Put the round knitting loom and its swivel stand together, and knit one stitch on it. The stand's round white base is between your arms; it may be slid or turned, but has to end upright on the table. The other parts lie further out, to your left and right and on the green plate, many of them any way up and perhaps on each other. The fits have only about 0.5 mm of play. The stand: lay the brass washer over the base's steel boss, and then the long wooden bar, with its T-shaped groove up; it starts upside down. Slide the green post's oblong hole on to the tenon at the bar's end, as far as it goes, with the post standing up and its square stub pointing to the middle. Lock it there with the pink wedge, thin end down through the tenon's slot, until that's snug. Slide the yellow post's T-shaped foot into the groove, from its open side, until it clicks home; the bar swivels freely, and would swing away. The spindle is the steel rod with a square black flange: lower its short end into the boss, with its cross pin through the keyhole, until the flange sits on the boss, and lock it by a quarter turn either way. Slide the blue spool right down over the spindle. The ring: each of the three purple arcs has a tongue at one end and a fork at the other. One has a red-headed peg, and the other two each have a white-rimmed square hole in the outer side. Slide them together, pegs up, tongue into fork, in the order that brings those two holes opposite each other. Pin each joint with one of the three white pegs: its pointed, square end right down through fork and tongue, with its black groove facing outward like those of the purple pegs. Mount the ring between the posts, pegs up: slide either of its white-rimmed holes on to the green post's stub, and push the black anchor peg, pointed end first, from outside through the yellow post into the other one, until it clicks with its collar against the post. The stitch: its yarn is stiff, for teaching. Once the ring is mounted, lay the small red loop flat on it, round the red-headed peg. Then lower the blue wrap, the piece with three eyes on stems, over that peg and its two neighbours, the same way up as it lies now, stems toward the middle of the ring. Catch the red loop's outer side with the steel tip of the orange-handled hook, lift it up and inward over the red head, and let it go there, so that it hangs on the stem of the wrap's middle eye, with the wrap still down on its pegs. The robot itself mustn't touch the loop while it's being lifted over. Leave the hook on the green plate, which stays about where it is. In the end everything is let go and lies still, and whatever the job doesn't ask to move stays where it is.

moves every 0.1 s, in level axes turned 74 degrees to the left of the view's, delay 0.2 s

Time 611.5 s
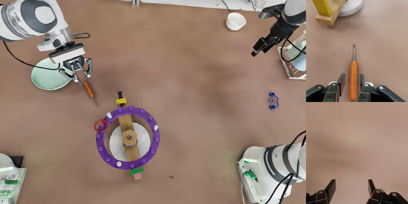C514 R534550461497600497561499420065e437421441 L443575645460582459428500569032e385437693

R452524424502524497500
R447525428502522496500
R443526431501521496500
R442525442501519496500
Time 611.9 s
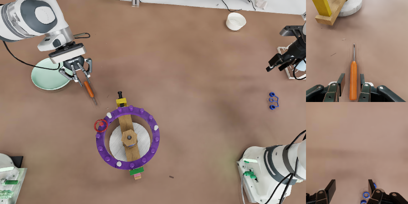C514 R524559436496600499538500408065e432420436 L443575645460582459428500569032e385437693

R443524451501517496500
R458525472502511496500
R473526488502507496500
R486518500501503497500
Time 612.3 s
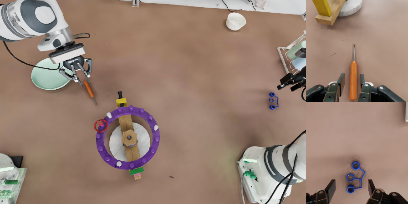C514 R511567418496600499522499402065e429420432 L443575645460582459428500569032e385437693

R492512503
R495507502
R497504503
R497503503
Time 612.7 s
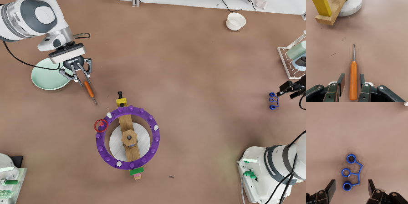C514 R505572414498600499517499401065e430420431 L443575645460582459428500569032e385437693

R497502503501501497500
R496502503
R496502503
R497500502
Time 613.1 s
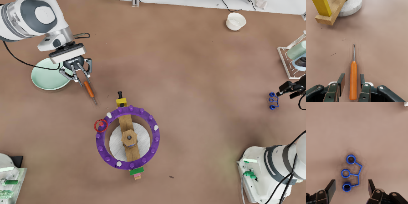C514 R505573414498600499517499401065e430420431 L443575645460582459428500569032e385437693

R499499501
R500498500
R500497500
R500498500
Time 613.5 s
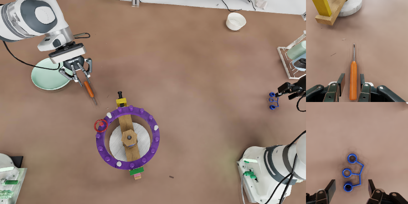C514 R504574415500600499516499401065e430420431 L443575645460582459428500569032e385437693

R500498500
R500498501
R500498501
R500498501
R499498501
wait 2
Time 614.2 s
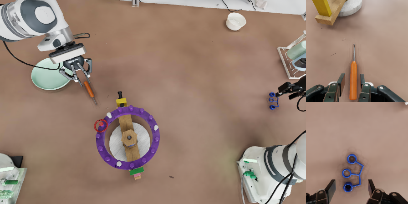C514 R504574415500600500516500401065e430420431 L443575645460582459428500569032e385437693

hold
hold
hold
hold
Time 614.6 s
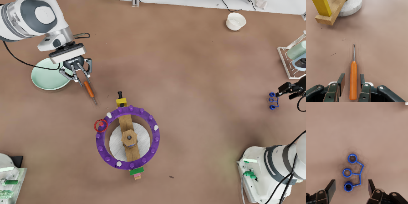C514 R504573415500600500516500401065e429420431 L443575645460582459428500569032e385437693

R499511501500507501500
R499519503500512501500
R500520502500513501500
R501525501499511501500
R503527499498509501500
R503527499498507501500
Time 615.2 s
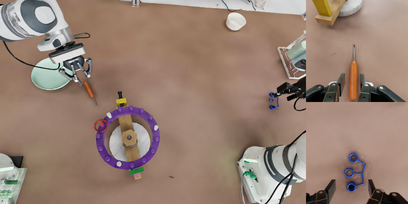C514 R503575416501600502509502400065e430420431 L443575645460582459428500569032e385437693

R504526499498505501500
R504523499498503501500
R505521498
R505518498
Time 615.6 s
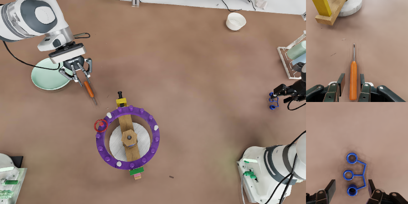C514 R502580416501600502501502400065e437421432 L443575645460582459428500569032e385437693

R506518497
R506518497
R507516497
R507514496
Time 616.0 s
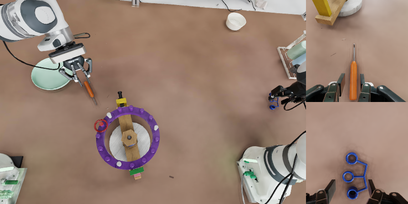C514 R502583417501600502500502400065e441422433 L443575645460582459428500569032e385437693

R507511496
R508509495
R508508495
R508508495
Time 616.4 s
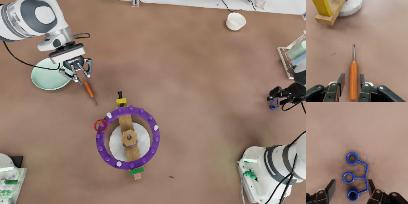C514 R501585417500600502500502400065e443423433 L443575645460582459428500569032e385437693

R507509496
R504508497
R502506499
R501503501
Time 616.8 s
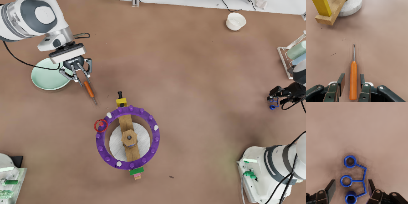C514 R503585416501600501500501400065e444423434 L443575645460582459428500569032e385437693

hold
R499497501
R499496501
R499496500
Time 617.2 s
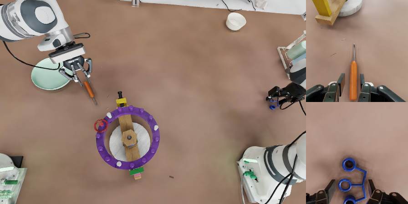C514 R504588416499600500501500400065e448424434 L443575645460582459428500569032e385437693

R499496500
R499496500
R499496501
R499496501
R499497501
R498498501
R496499502
R496500502
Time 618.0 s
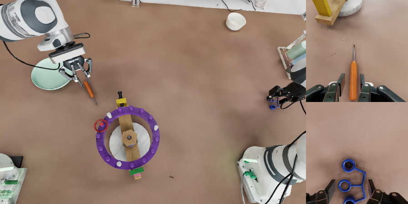C514 R505587415500600500501500400065e448424434 L443575645460582459428500569032e385437693

R496500502
R497500501
R498500501
hold
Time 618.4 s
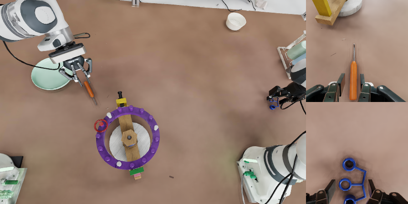C514 R504587416500600500501500400065e447424434 L443575645460582459428500569032e385437693

hold
hold
hold
hold
R500501500
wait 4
R501501500500500500460
R501501500500500500460
R501501500500500500460
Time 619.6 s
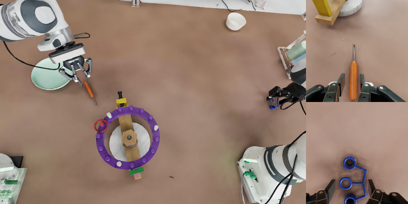C514 R503587416500600500501500400065e447424434 L443575645460582459428500569032e385437693

R500501500500500500460
R500502500500500500460
R500502500500500500460
hold
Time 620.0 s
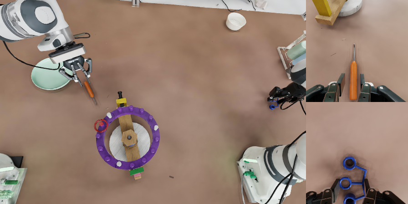C514 R503587416500600501501501400049e447424434 L443575645460582459428500569032e385437693

hold
hold
hold
hold
hold
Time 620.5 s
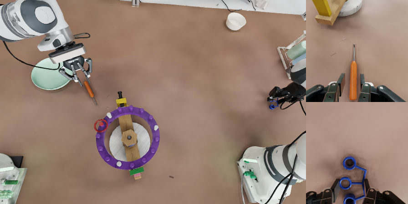C514 R503587416500600501500501400049e447424434 L443575645460582459428500569032e385437693

hold
hold
R500501499
R500501499
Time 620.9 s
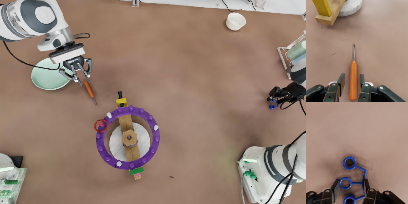C514 R504587416500600501501501400049e446424434 L443575645460582459428500569032e385437693

R500501499
R500501499
R500501499
R500501499
R500501499
R500501499
R500501499
R501486499
R501471500
R512459522
R525449546
R534445569
R536445581
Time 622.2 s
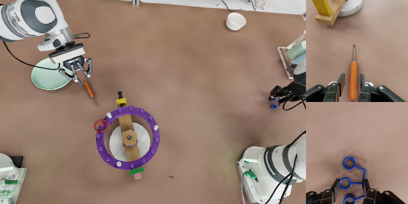C514 R504583417499600499501499400049e443423434 L443575645460582459428500569032e385437693

R532449584
R529453583
R525456581
R522458581
